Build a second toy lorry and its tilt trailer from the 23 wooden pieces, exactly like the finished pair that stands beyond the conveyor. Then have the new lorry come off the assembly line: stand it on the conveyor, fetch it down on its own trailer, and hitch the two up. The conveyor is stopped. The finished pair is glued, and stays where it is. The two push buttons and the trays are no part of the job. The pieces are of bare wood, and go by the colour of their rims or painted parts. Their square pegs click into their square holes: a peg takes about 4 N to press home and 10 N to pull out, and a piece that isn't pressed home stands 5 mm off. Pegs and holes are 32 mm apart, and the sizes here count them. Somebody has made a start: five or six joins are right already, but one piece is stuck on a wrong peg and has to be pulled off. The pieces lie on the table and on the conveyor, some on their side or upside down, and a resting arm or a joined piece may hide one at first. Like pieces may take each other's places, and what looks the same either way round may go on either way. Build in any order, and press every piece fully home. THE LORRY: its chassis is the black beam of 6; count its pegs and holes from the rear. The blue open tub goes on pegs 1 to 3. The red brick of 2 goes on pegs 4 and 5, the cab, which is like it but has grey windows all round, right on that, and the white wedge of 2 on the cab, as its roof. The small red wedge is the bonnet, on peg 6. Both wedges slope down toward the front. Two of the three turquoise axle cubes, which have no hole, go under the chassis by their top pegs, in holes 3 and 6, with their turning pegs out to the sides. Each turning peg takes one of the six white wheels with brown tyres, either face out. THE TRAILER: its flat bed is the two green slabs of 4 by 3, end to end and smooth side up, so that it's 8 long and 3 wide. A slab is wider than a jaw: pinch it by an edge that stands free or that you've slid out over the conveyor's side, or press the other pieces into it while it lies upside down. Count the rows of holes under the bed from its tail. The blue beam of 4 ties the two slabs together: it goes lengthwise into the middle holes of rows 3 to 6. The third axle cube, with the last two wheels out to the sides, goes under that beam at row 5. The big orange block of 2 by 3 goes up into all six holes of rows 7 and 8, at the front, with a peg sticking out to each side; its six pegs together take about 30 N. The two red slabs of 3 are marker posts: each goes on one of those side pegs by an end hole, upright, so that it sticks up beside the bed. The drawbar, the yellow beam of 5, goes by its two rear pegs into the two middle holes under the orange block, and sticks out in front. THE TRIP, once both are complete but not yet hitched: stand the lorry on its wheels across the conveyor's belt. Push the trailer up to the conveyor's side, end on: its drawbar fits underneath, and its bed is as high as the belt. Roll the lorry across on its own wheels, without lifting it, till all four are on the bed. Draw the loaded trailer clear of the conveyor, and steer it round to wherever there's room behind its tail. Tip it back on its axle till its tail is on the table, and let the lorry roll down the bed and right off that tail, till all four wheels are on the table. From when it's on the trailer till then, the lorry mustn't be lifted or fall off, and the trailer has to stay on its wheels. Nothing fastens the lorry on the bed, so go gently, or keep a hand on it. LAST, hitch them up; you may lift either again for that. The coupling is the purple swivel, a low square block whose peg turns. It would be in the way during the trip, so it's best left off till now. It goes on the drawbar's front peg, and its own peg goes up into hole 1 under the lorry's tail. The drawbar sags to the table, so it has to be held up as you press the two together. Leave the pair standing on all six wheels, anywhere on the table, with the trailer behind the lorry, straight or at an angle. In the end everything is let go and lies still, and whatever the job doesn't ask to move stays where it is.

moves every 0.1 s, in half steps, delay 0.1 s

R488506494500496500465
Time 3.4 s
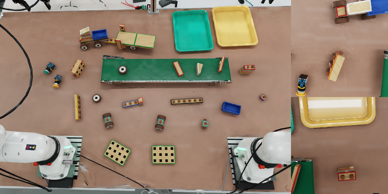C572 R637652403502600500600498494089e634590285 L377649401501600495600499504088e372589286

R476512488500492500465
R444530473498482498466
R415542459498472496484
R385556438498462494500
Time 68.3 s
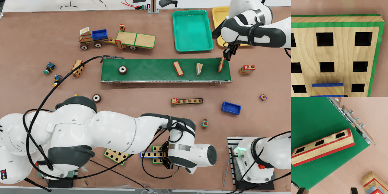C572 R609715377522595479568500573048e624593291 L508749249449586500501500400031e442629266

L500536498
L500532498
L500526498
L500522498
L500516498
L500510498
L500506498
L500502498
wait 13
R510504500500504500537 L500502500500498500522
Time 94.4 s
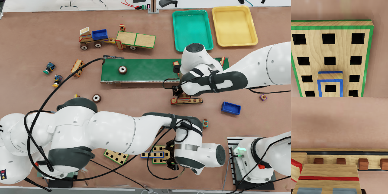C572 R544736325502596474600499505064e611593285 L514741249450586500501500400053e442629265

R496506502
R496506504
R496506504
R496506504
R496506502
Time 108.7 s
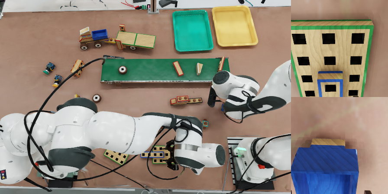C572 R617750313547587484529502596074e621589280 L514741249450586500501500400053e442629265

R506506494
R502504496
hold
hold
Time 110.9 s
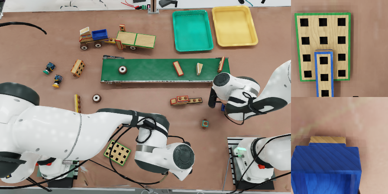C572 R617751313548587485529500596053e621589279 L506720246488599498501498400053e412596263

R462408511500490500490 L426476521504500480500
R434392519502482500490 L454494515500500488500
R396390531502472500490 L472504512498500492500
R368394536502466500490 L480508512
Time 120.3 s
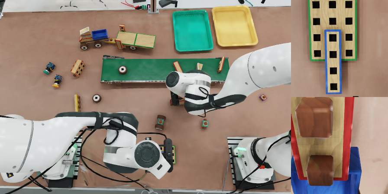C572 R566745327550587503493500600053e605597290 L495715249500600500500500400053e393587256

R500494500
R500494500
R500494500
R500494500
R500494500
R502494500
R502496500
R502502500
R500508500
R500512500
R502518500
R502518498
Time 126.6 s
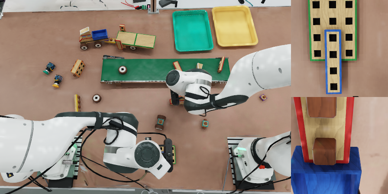C572 R566741327549587503493501600053e606596288 L495715249500600500501500400053e393587256

R496518502
R496514506
R498512506
R498510508
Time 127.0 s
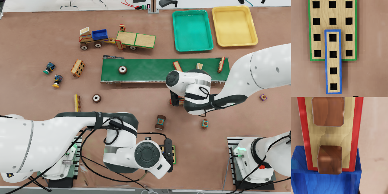C572 R566743326549587502493502600053e606596289 L495715249500600500501500400053e393587256

R498508508
R498508510
R498508510
R498508510
R496506508
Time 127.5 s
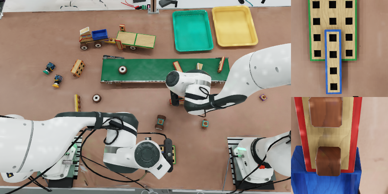C572 R566743327549587503493501600053e605597289 L495715249500600500501500400053e393587256

R494504506
R494500504
R494498502
R498496500
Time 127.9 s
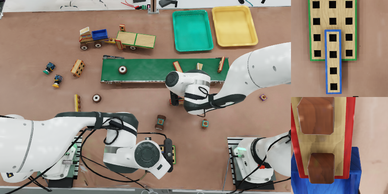C572 R565744327549587503493500600053e605597290 L495715249500600500501500400053e393587256

hold
hold
hold
R502496500
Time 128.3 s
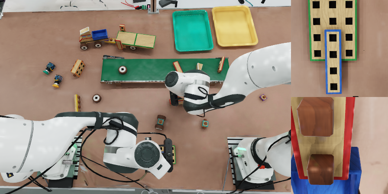C572 R565744327549587503493500600053e605598290 L495715249500600500501500400053e393587256

R502496500
R502496500
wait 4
R502506500
R502512500
R502516498
R502520498
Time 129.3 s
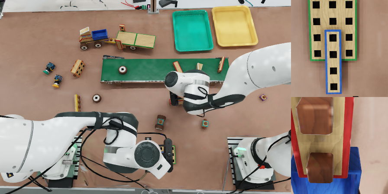C572 R565744327550587504493500600053e604598290 L495715249500600500501500400053e393587256

R502520498
R500518498
R498516498
R498514498
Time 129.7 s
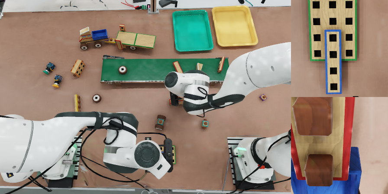C572 R566745328550586504493500600053e604598291 L495715249500600500501500400053e393587256

R498514498
R498514498
R498514498
R498514498
R498514498
R498514498
R498514498
R498514498
R498514498
R498512498
R498510498
R498504498
R498498498
R500490498
R500482500
R500476500
R500470500500500500490
R500468500
R502466500
R502466498
R504468498
R504468496
R504468496
R504468496
R504470496
R504474494
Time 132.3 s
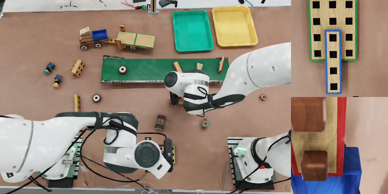C572 R565743328551586505493499600053e604597290 L495715249500600500501500400053e393587256

R504484494
R506494494
R508504494
R508508494
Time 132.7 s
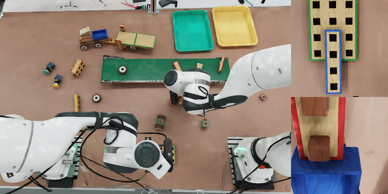C572 R565739328551586505493499600053e606596288 L495715249500600500501500400053e393587256

R504508496
R500506500
R496504502
R494504502
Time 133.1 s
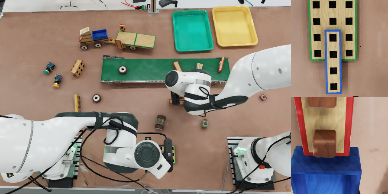C572 R567740327551586504493500600053e606596288 L495715249500600500501500400053e393587256

R494504502
R496502500
R496502500
hold
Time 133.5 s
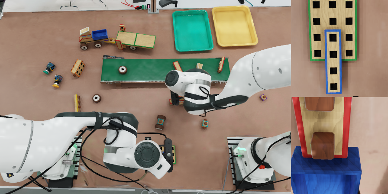C572 R566740327550586504493499600053e606596288 L495715249500600500501500400053e393587256

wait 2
R498504500
R498504500
R496508500
R494512498
R492516498
R492520496
R492522498
R494524498
R494522500
R494518502
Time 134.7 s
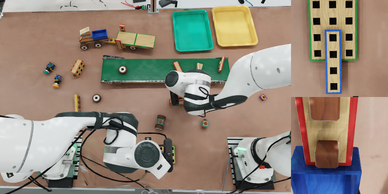C572 R565742327550587503492500600053e606596288 L495715249500600500501500400053e393587256

R494516504
R494512506
R494512506
R494510506
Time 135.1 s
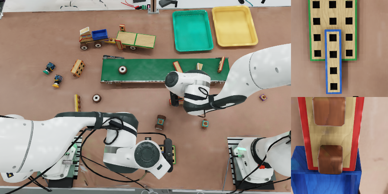C572 R565743326550587503493501600053e605597289 L495715249500600500501500400053e393587256

R494508508
R496506508
R496502506
R500498504
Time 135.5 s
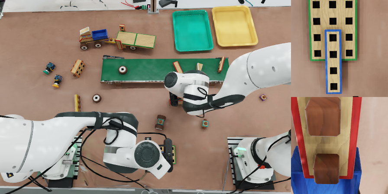C572 R565744327550586503493500600053e604598290 L495715249500600500501500400053e393587256

R500496504
R502496502
R502496502
R504496500
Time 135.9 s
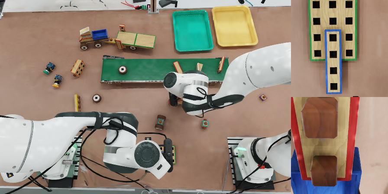C572 R564744327550586504493500600053e604598291 L495715249500600500501500400053e393587256

R504496500
R504496500
R504496500
R504496500
R504496500
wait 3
R500496500
R500494500
R500492500
R500490500
R498490500
R496490500
R496492500
R496496498
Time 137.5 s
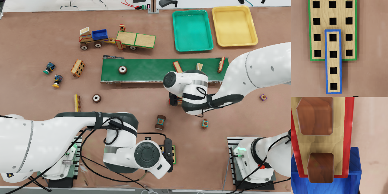C572 R564744328551586504493499600053e604598291 L495715249500600500501500400053e393587256

R496498498
R498502496
R498502496
R498502496
R498502496
R498502496
R498502496
R498502498
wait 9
R500508498
R500514498
R500520498
R500524498
R500522500
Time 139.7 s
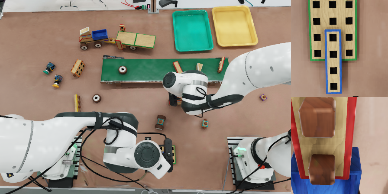C572 R564744327551586504493500600053e604598291 L495715249500600500501500400053e393587256

R500516502
R500514502
R500514502
R500514502
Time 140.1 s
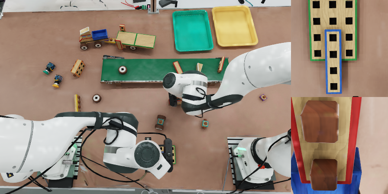C572 R564745327551586504492500600053e603599291 L495715249500600500501500400053e393587256

R500514500
R500510498
hold
hold
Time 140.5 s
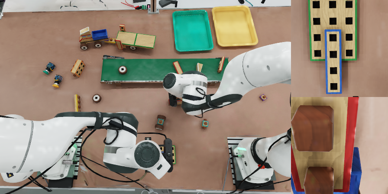C572 R564746327550586504493499600053e603599292 L495715249500600500501500400053e393587256

R500504498498500502490
R500506498
R500512496
R500518492
R500526490496500502490
R500534488494502504490
R500542484494502504490
R502548482492502504490
R502550480492502504490
R502552478492502504490
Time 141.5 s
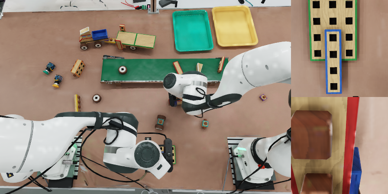C572 R564748327550587504493500600053e603600293 L495715249500600500501500400053e393587256

R502554478492502504490
R502556476490502504490
R502552478492502504490
R502548480492502504490
R502538484494502502490
R502530488
R502520494498500502490
R502512498
R502508498500500500490
R502506500
R502506500
R502506500
R502506500
R502506500
R502506500
R502506500
R502506500
R502506500
R502506500
R502506500
R502506500
R502506500
R502506500
R502504500500500500522
R502502500500500500522
R502500500500500500522
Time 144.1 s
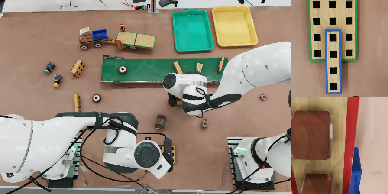C572 R564748327550587504493500600060e602600293 L495715249500600500501500400053e393587256

R500498500500500500514
R500490500
R498484502
R498482504
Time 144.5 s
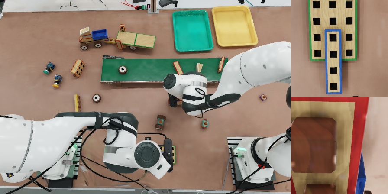C572 R564749327550587503493500600074e602600294 L495715249500600500501500400053e393587256

R498482504
R496478504
R492474504
R482454502
R472436502
R456406497500500508500
R446382493498500516500
R444378489496500528500
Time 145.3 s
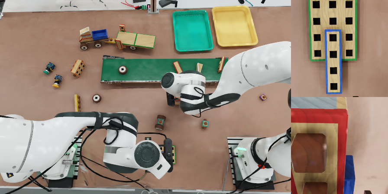C572 R559745328548588504493499600074e603599292 L495715249500600500501500400053e393587256

R450380489494498536500
R466408492496498536500
R484436492496498532500
R504462488496498520500
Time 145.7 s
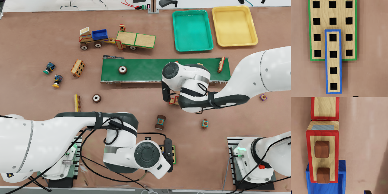C572 R548732328532595503494499600074e608593283 L495715249500600500501500400053e393587256

R512478486496498510500
R512484486496498506500
R508482486
R506480488
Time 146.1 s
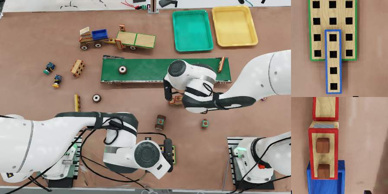C572 R548731328528596503493499600074e611591280 L495715249500600500501500400053e393587256

R506478490
R508478494
R508482496
R506488496
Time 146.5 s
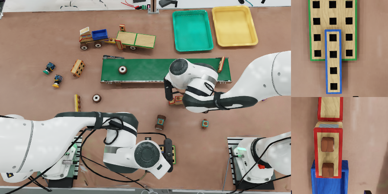C572 R549729327526597501493501600074e612590279 L495715249500600500501500400053e393587256

R504496496
hold
R498504500
R496504500
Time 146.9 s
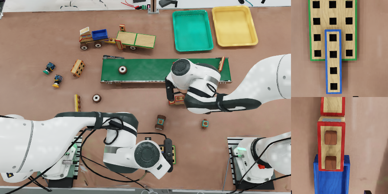C572 R550728326526597502492500600074e613589276 L495715249500600500501500400053e393587256

R496504502
R496504502
R496504502
R496504502
R496504502
R496504502
R498510502
R500516502
R502528502
R506542502
R510552504500502500500
R514560504
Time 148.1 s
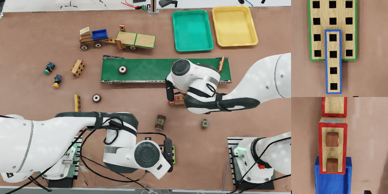C572 R550730326525597500493502600074e612590278 L495715249500600500501500400053e393587256

R516560508
R516558508
R514556508506502498500
R514554506506500498500
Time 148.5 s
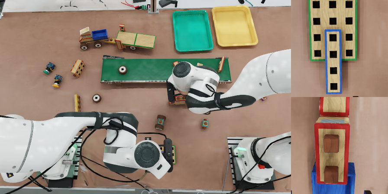C572 R552737326525597499493503600074e611592282 L495715249500600500501500400053e393587256

R512550506506500498500
R512548504
R510540504
R508534504
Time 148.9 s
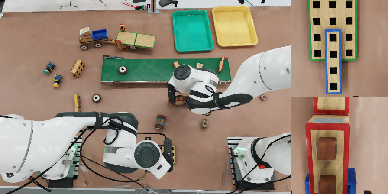C572 R553743326526597499493503600074e609594286 L495715249500600500501500400053e393587256

R506524504
R504518504506500500500
R502514504506500500500
R502510504506500498500
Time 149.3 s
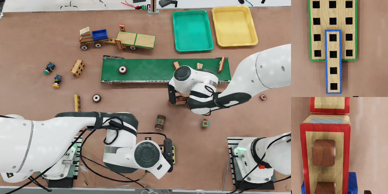C572 R554746326525597498494503600074e609595288 L495715249500600500501500400053e393587256

R504510504506500498500
R504510504506500498500
R502510502
R502508498
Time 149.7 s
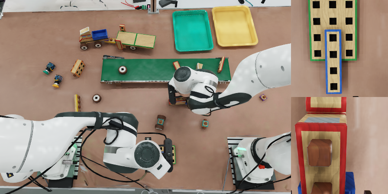C572 R554747327526597500494502600074e608595289 L495715249500600500501500400053e393587256

R500504498
hold
hold
hold
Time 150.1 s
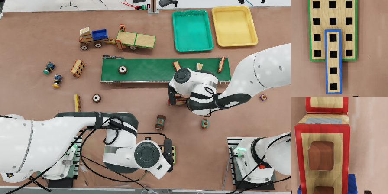C572 R554748326526597501494501600074e608596289 L495715249500600500501500400053e393587256

hold
hold
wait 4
R500498502500500500460
R500498502500500500460
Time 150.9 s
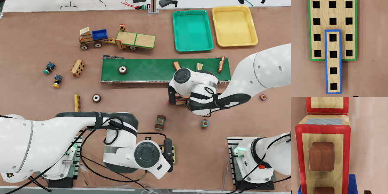C572 R554748326526597501494501600073e608596289 L495715249500600500501500400053e393587256

R500498502500500500460
R500498502500500500460
R500498502500500500460
R500498502500500500460
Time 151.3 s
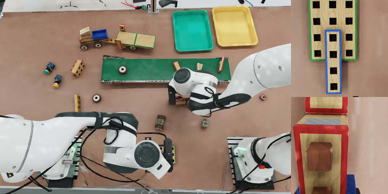C572 R554748326526597501494501600053e608596289 L495715249500600500501500400053e393587256

R500498502500500500460
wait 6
R500496502
R500496502
R500486500
R500478498
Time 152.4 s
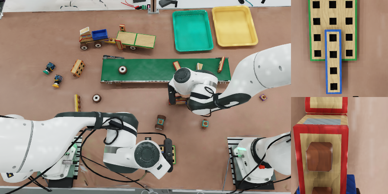C572 R554748327526597501494501600053e608596289 L495715249500600500501500400053e393587256

R504458494
R506438488
R516424468498502498490
R525416452498504498490
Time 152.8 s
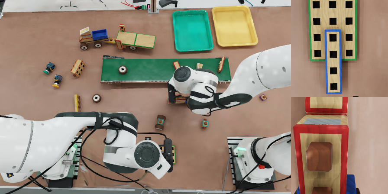C572 R554744327526597501494500600053e609594286 L495715249500600500501500400053e393587256

R543424427500508500490
R557436409500510500490
R569446397500512498490
R575452393500514498490
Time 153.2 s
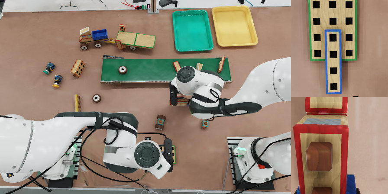C572 R556734319525597500499500600053e614589274 L495715249500600500501500400053e393587256

R573454395500514498490
R571454395502514498490
R567452397502512500490
R565452397502512500490
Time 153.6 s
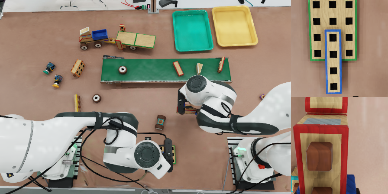C572 R564729304526596496508501600053e621585257 L495715249500600500501500400053e393587256

R565452399504512500490
R565452401504514502490
R559458409504512502490
R555462417504512502490
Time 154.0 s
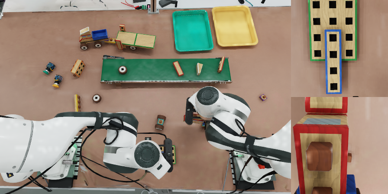C572 R572723290527596495515501599053e631586240 L495715249500600500501500400053e393587256

R543470437504512504490
R533478452502510504490
R520486470502508504490
R512492480500506504490
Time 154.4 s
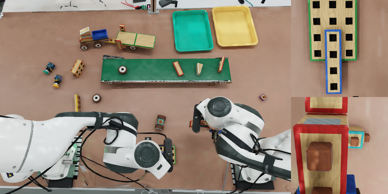C572 R577719281527596496518499598053e642590228 L495715249500600500501500400053e393587256

R506496486498506502490
R504496486496506502490
R502496486496506502490
R502496486496506502490
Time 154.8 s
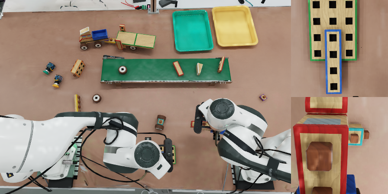C572 R578719281526596497519498598053e645591226 L495715249500600500501500400053e393587256

R502496490
R502496494
R502496496
hold
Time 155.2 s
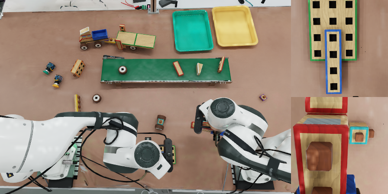C572 R578719279526596495521500598053e645591226 L495715249500600500501500400053e393587256

hold
hold
hold
hold
